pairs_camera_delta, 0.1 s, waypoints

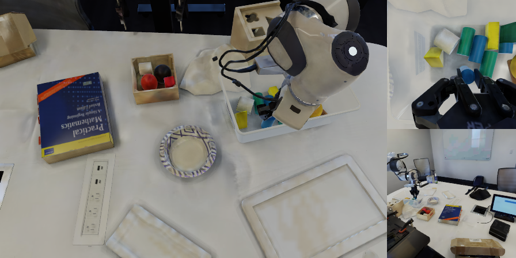R 211 -38 787, -11 24 96, 97 -20 16, 29. Camera 749, -1 -46 -89

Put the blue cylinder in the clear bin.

position x=+3 y=+2 z=-1 rotation rx=+0.0 ry=+1.3 rz=-1.4 grip=-28
